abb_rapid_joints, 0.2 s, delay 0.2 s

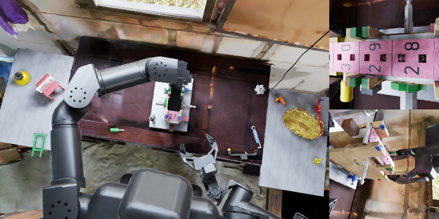R joints 9 -65 61 -130 -24 -14 -39, 294 -98 163, 86 45 -23, 47 -89 -1, 94. L joints -92 16 -103 -77 -23 -22 -68, 519 0 176, 26 1 -97, -3 100 0, 61. Camera 148 -8 1376, 19 3 -98, 16 -99 0
T_ROB_R: MoveAbsJ [8.8,-64.6,60.7,-130.1,-24.5,-13.5,-39.3], vmax, fine, tool0;
T_ROB_R: g_MoveTo 94.4;
T_ROB_L: MoveAbsJ [-91.8,16.4,-103.4,-76.7,-23.2,-22.1,-67.6], vmax, fine, tool0;
T_ROB_L: g_MoveTo 61.2;

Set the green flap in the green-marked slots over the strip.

T_ROB_R: g_MoveTo 93.9;
T_ROB_L: MoveAbsJ [-93.4,17.5,-102.4,-79.4,-21.3,-21.6,-69.8], vmax, fine, tool0;
T_ROB_L: g_MoveTo 65.8;
